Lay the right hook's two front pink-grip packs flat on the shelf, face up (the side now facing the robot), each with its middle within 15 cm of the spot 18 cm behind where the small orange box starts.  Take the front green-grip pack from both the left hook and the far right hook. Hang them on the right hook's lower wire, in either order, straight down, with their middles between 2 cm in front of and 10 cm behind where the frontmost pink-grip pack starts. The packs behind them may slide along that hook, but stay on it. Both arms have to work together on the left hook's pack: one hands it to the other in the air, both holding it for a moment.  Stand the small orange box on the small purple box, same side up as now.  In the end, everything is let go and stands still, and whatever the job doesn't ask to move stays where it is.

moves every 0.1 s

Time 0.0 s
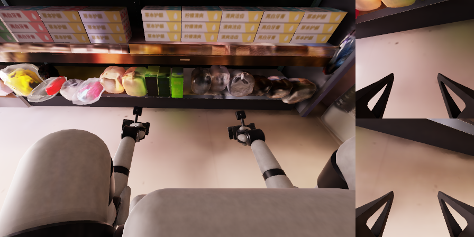C546 R589660381515568572597477502090e576604265 L444655385486564575598522500089e455603267

R500493500e500493500 L500493500e500493500 B500500502
R498487500e499486501 L500489497e500486499
R498481500e499480501 L500484497e500481499
R498479500e500479501 L499481498e500479499
R498479500e500478501 L499480498e500479500
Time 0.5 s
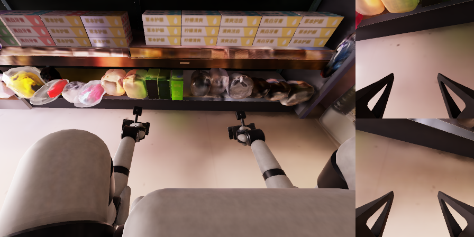C546 R585663385515568572597477502090e573607269 L441658389486564575598522500089e452607271

R498479500e499478501 L499480498e500478500
R498478501e499478501 L500480499e500478500
R498478500e499478501 L500480499e500478500
R499479500e500479500 L500481498e500479499
R499479500e500478500 L500481498e500479499
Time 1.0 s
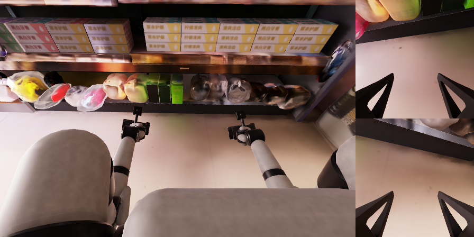C546 R588658379514568572597477503090e577602264 L444653382485564575598522501089e456602264

R498479500e499478501 L499481498e500479499
R498478500e499478501 L500481498e500478499
R498478500e499478501 L501481498e500478499
R498479500e500478501 L500481498e500479499
R499479500e500478501 L499481498e500479499
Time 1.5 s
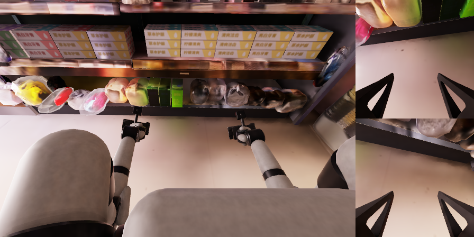C546 R592657385514568572597477503090e581601270 L448652388485564575598522501089e460601270

R499479500e499478501 L499481498e500479499
R498479500e499478501 L500481498e500478499
R498479500e499478501 L501481498e500478499
R498479500e499478501 L500481498e500479499
R498479500e499478501 L499481498e500479499
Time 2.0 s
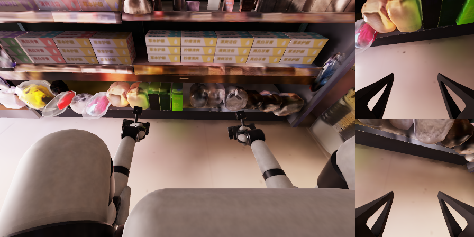C546 R587659382515568572597477502090e574603266 L442654386486564575598522500089e454603268

R498479500e500478501 L500481498e500479499
R498478500e500478501 L500481498e500479499
R499478501e499478501 L500481498e500479499
R499478501e499478501 L500481498e500478499
R499478500e500478500 L500481498e500478499
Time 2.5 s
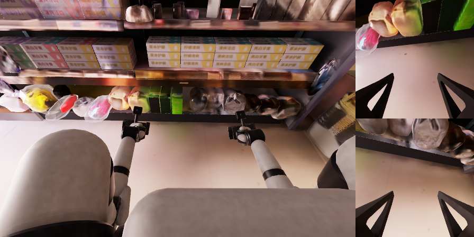C546 R588659381516568572597477501090e574603265 L443654386487564575598522499089e453603268

R499479500e500478500 L500481498e500478499
R499478500e500478500 L500481498e500479499
R498478500e500478500 L499480498e500479499
R499478500e500478500 L499479499e500478500
R499478501e499478501 L500479499e500478500
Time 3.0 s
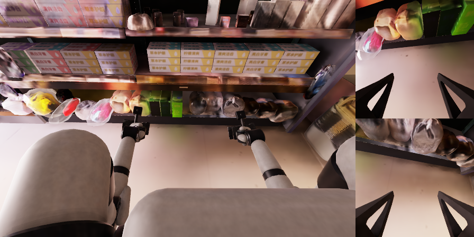C546 R589658382514568572597477503090e578602267 L444652385485564575598522501089e457601267

R499479500e499478501 L500479499e500478500
R498478500e500478500 L500479500e500478500
R499478500e500478500 L500479499e500478500
R499479500e500478501 L500479499e500479500
R499479500e500478501 L500479499e500478500
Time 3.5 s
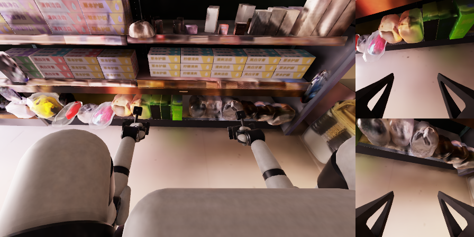C546 R590659382514568572597477503090e579604266 L445654384485564575598522501089e458603267

R499478500e500479501 L500479499e500478500
R499478500e499479501 L500479500e500478500
R499479501e499479501 L499479500e499478500
R499479500e500478500 L499479499e500478500
R499478500e500478500 L499479499e500478499
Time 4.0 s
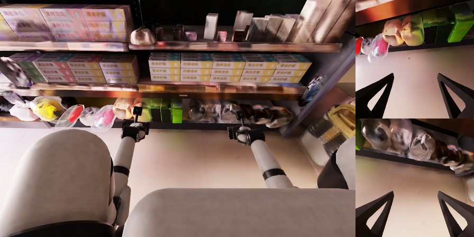C546 R589658382514568572597477502090e577602266 L444652385485564575598522500089e456601267

R499478500e500478500 L500479499e500478500
R499478500e500478500 L500479499e500478500
R499479500e500478500 L499479499e500478500
R498479500e500478500 L499479499e500478500
R499478501e500479500 L499479499e500478500
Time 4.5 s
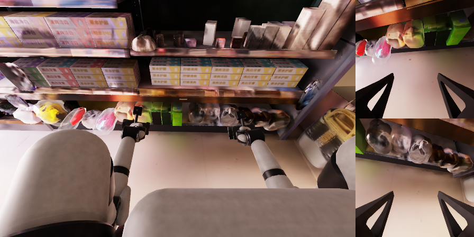C546 R587658381514568572597477502090e574602265 L442653385486564575598522500089e454602267

R500478500e500479501 L499479499e499478500
R499478500e500478500 L500479500e500478500
R499478500e500478500 L499479500e500478500
R499478501e499478501 L499479499e500478500
R499479500e499478501 L500480499e500479499
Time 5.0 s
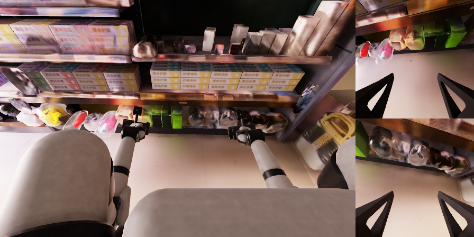C546 R589659386514568572597477503090e578603270 L444654388485564575598522501089e457603271

R499478500e500478500 L499479499e500478500
R500478500e500478500 L499479499e500478500
R500478500e500478500 L500479499e500478500
R499479500e500478500 L500479499e500478500
R499479500e500479500 L500479499e500479500
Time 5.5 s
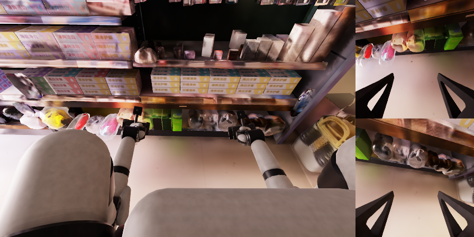C546 R588660382514568572597477503090e577604267 L443654385485564575598522501089e456603267

R499478500e500479500 L500479499e500479500
R499478500e500478500 L500479500e500478500
R499485500e500484500 L500485500e500484500
R499492500e499491501 L499492499e499491500
R499497501e499497501 L499498499e500497499
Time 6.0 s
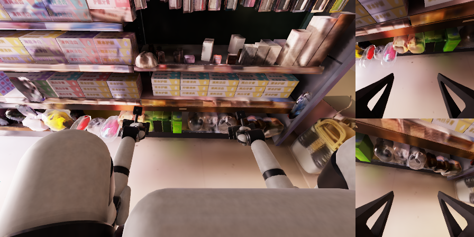C545 R585659384514568572597477503090e574602268 L441653386485564575598522501089e453602268

Re500498501 Le500498500
Re500498500 Le500499500
Re500499500 Le500499500
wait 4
R500492500e500492500 L500492500e500492500
R500485500e500485500 L500485500e500485500
R500480500e500480500 L500480500e500480500
R500478500e500479500 L500478500e500479500
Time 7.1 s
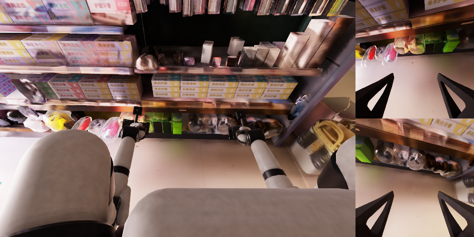C546 R587657383514568572597477502090e575601267 L442652386486564575598522500089e454601268

R500478500e500478500 L500478500e500478500
R501479499e500478500 L500478500e500478500
R501478500e500478500 L500478500e500478500
R500478500e500478500 L500478500e500478500
R499478500e500478500 L500478500e500478500
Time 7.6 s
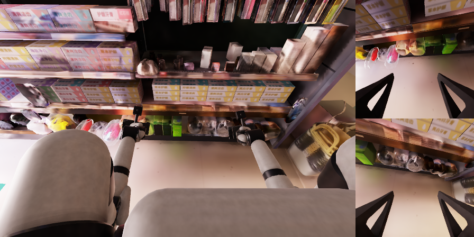C546 R587660382514568572597477503090e575605267 L442655385485564575598522501089e455604267

R500478500e500478500 L500478500e500478500
R500478500e500479500 L500478500e500479500
R500478500e500479500 L500478500e500479500
R500479499e500478500 L500478500e500478500
R501479499e500478500 L500478500e500478500
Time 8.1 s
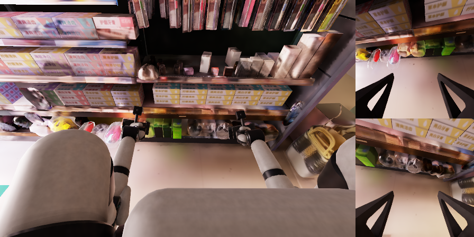C546 R589660382514568572597477503090e578604266 L445654385485564575598522501089e457604267

R500478500e500478500 L500478500e500478500
R500478500e500478500 L500479500e500478500
R500478500e500478500 L500478500e500478500
R500478500e500478500 L500478500e500478500
R500478500e500478500 L500478500e500478500
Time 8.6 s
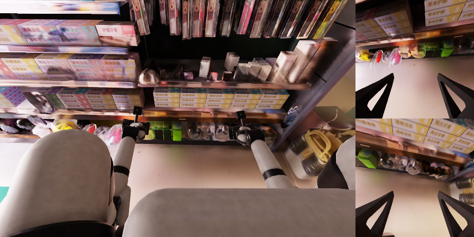C546 R591660383515568572597477501090e579604267 L447654388486564576598522500089e458604269

R500478500e500478500 L500478500e500478500
R500478500e500478500 L500478500e500478500
R500484500e500484500 L500484500e500484500
R500491500e500491500 L500491500e500491500
R500497499e500497500 L500497500e500497500
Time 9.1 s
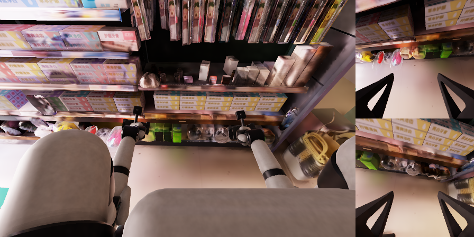C546 R587658384514568572597477502090e575602269 L443653388486564576598522500089e455602270

Re500498500 Le500498500
Re499499500 Le500499500
Re499499500 Le500499500
hold
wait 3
R495482495508499501500 L516479495504506496500
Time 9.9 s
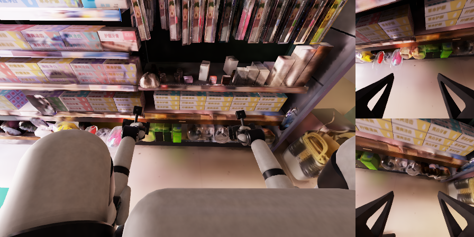C546 R586657384514567573597478502090e575603267 L444651388487563576598521500089e454602269

R489464491517499502500 L532458491508512492500
R487458486521499502495 L540449489511515490500
R489462483520500502495 L540455485509515490500
R488461483520499502495e486510462 L539457484509514490494
R488458485520499503500e483509466 L539454486510514490494
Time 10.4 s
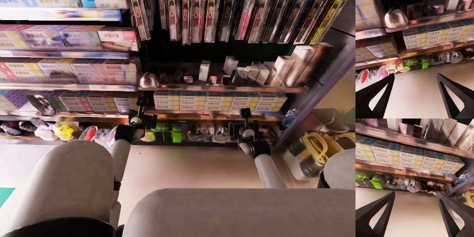C546 R580635378511538592598480497084e573608250 L463626383516548586597507478085e449604257

R488459485520499503500 L537452487510514490495
R484458486521498503500 L538451487510515490500
R485457486521499503500 L539449488511515490500
R487457486520499503500e481503480 L539449488511514490500
R486456486521499502494e479503484 L539449488511514490500
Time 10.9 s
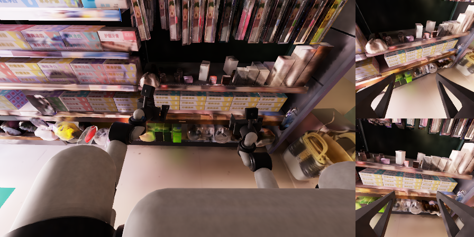C546 R574613372508503600599486493082e566610238 L483602376545528585589497454082e447604252

R485456486521499503494 L538448488511515490500
R485457486520499503495 L539447488511515490494e494496505
R486454486521499503500 L539446489511515490494e494495509
R488454486521499502500e483501497 L540444489512515490495
R488455485521499502500e480501500 L540443488512515490500
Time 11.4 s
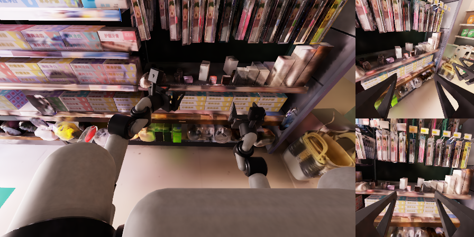C546 R567591365506468595599492491076e560611235 L502577370568505573573493432075e446603256

R486455485521498503495 L540443488512514489500
R485454486521498503495 L540441488513514489500
R485453486522499502500 L540441488513515489500e500491526
R487453487522499502500e482500514 L539441488512515489500e500488530
R493472493513499502500e481500510 L537444489512514490495
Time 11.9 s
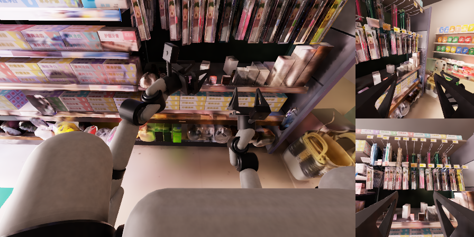C546 R560569358506437578600499492072e554611238 L522551364583479552553497415074e448601266

R497492499504500501500 L537444488512515490495
L522463493507509493500
R498502500 L507483498503503497500
R498502500 L500497499
R498502500 L500498500
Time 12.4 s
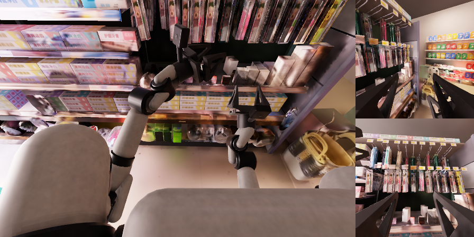C546 R560568358506436577600500492072e551611239 L529539361586469541544501410070e452599274

hold
hold
hold
B505502502
B510504503
B514505503
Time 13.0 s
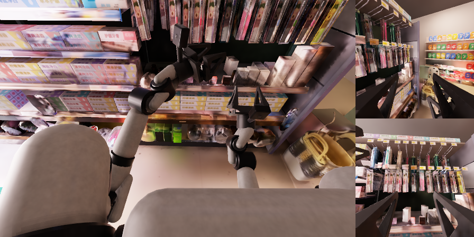C546 R557574356505436576600500493072e550617237 L527545359585469542544501410070e450605271

B517506504
B518507504
B518507504
B518507504
B518507504
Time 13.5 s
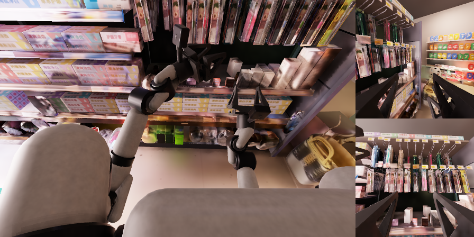C547 R560571354506436576600500492072e550614235 L529541357586469541543501410070e451601270

B518507504
B518507504
B519507504
B519507504
B519507504
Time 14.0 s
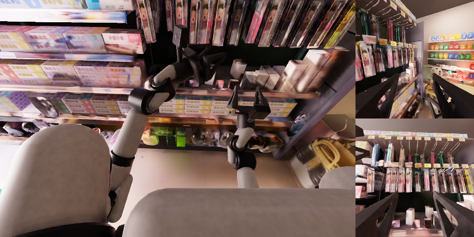C546 R559568359506436576600500492072e551611240 L529538362586469541543501410070e452598275

B518507504
B518507504
B518507504
B518507504
B518507504
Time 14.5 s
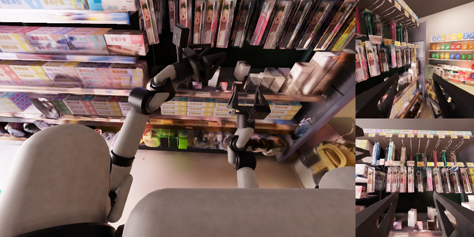C546 R556566355505436577600500493072e548609236 L526537358585469542544501410070e449597270

B518507504
B518507504
B519507504
B519507504
B519507504
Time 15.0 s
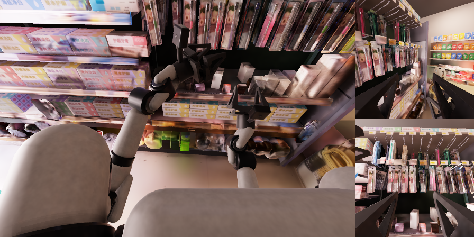C547 R561571361505436577600500493072e554614241 L531542363585469542545501410070e454602274

B518507505
B518507504
B518507504
B518507504
B518507504
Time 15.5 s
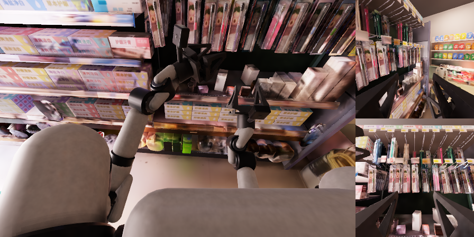C547 R561572358506436576600500492072e552615239 L531542361586469541543501410070e453602274

B518507504
B518507504
B519507504
B519507504
B519507504
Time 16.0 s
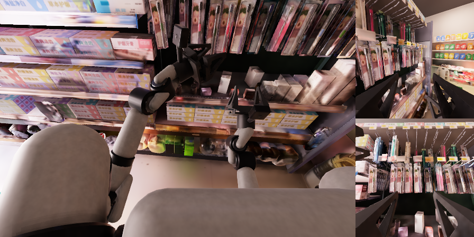C546 R557567355505436577600500493072e550610236 L526537357585469542545501410070e450597269

B518507504
B518507504
B518507504
B518507504
B518507504
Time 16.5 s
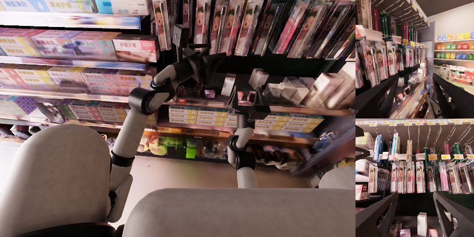C546 R558571355505436576600500493072e550614236 L528541358585469542544501410070e451601270

B518507504
B518507504
B519507504
B519507505
B519507505
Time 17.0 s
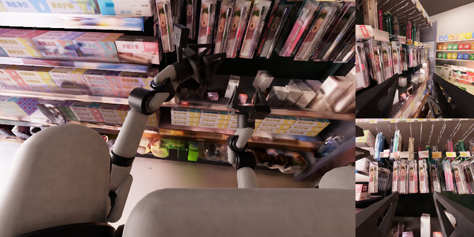C545 R557566357505436576600500493072e549609238 L526536360585469542544501410070e449596272

B519507504
B518507504
B518507504
B518507504
B518507504
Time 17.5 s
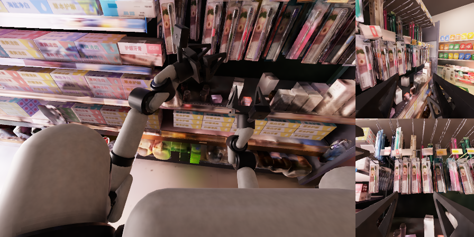C546 R559569356506436576600500491072e549612236 L528540359586469540543501410070e450600272

B518507504
B518507504
B519507504
B519507504
B519507504
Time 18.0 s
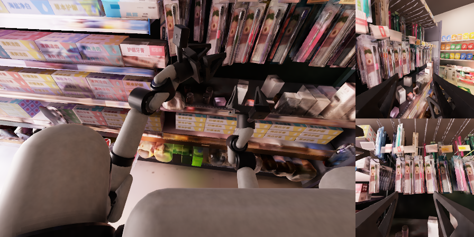C547 R559573359507436576600500491072e549616239 L529543362586469540543501410070e450603275

B519507504
B518507504
B518507504
B518507504
B518507504
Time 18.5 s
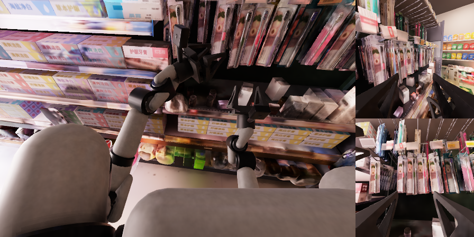C546 R557571357505436576600500493072e549614237 L527541359585469541544501410070e450601271

B518507504
B518507504
B518507504
B519507504
B519507504
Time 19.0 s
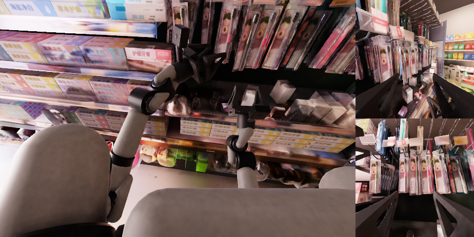C546 R558569355506436576600500492072e550612235 L528539357586469541544501410070e450599270

B519507504
B519507504
B518507504
B518507504
B518507504
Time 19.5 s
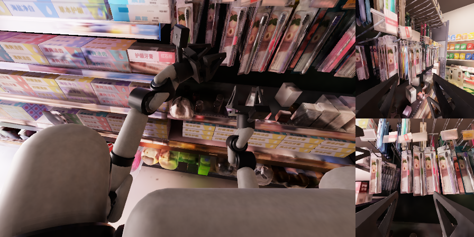C546 R558570357505436577600500493072e551613238 L528540360585469542544501410070e452600271

B518507504
B519507504
B519507504
B519507504
B518507504
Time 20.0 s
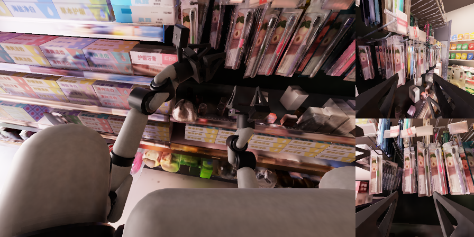C546 R558568355506436576600500492072e549611236 L528539358586469541543501410070e450599271

B518507504
B518507504
B518507505
B518507505
B518507504
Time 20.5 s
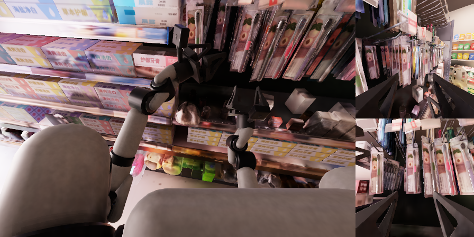C546 R560564354506436576600500492072e552607235 L530534357586469541544501410070e453594269

B519507504
B519507504
B514505503
B509504502
hold
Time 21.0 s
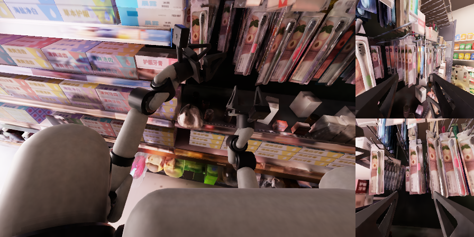C547 R561571353507436576600500491072e551614234 L530541356586469540542501409070e452601269

hold
hold
hold
R498488510500500499500
R497477520500501498500
R501473530501501498500
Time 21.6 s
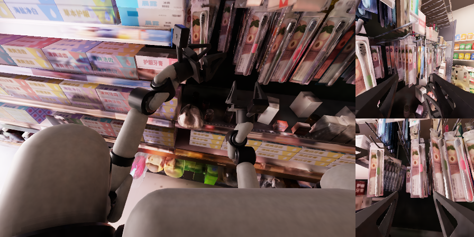C547 R560566357506436576600498491072e551613238 L530541356586469540542501409070e452601269

R506477534502501498500
R510489539e497495539
R512493540e497493539
R509495533
R505494526
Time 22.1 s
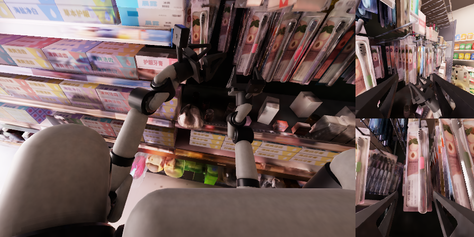C547 R564563375505436577599496490072e551611255 L530541356586469540542501409070e452601269

R502494516
R502495510
R502496504501500501467
R502498502500500501467
R502497500500500501480
